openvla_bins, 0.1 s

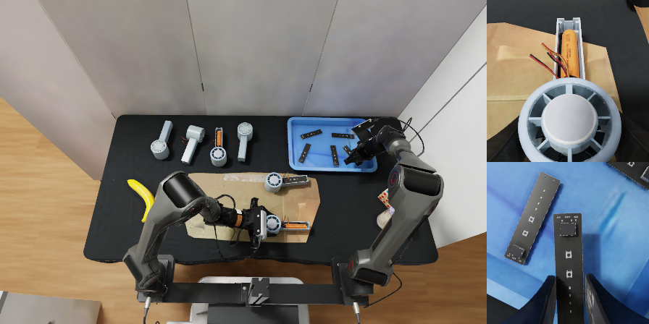R 414 -18 1089, -12 25 96, 88 -43 22, 20. L 98 215 994, 85 25 46, -2 89 -46, 59. Camera 1013, 0 -46 -89

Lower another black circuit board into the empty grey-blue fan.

119 132 121 127 125 119 35 128 128 128 128 128 128 45
